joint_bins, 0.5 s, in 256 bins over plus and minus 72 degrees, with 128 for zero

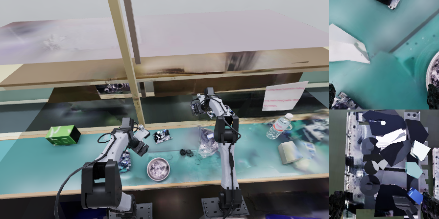R joints -4 147 133 -48 -8 -15, 607 -248 59, 47 11 -88, 22 -97 -1, 78. L joints -2 85 58 -46 12 39, 309 185 106, 26 -23 -94, -68 -73 -2, 93. Camera -118 49 854, 69 -3 -72, -6 -100 -3

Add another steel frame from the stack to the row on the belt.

128 128 128 128 128 128 100 170 90 94 137 140 120 255
